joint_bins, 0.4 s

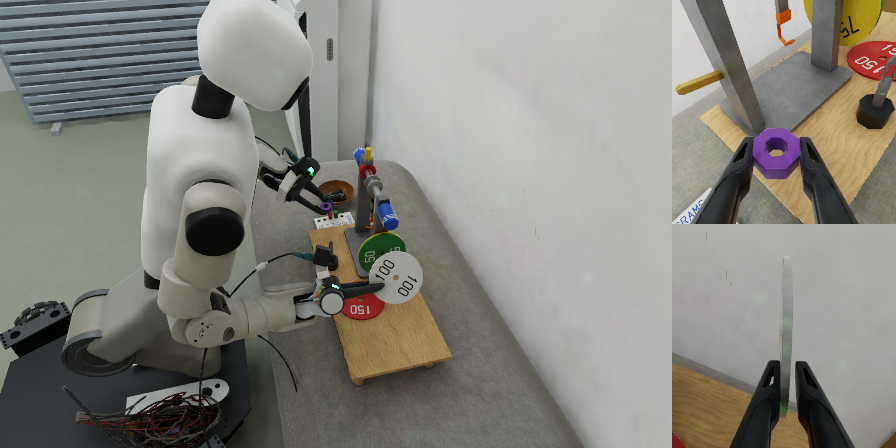R joints 7 -9 9 -8 -28 -25 -13, 264 -171 170, 98 -8 17, -16 -84 51, 5. L joints -9 47 -39 -16 -24 -1 -1, 232 113 141, 68 -65 -35, -72 -68 -14, 26. Camera 41 -712 827, 19 73 -66, 97 -25 0

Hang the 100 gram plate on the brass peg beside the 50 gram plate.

115 123 173 118 182 127 172 0 128 128 128 128 128 128 128 0
